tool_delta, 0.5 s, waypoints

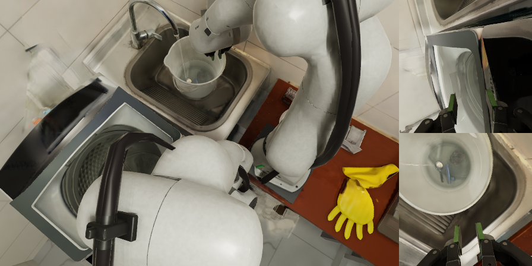R 67 876 583, 0 100 0, 96 0 28, 27. L -84 917 174, -67 53 51, 43 85 -32, 49. Camera 1052, 0 96 28, 100 0 0

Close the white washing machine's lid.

R500500500500500500499 L498487486498499500501
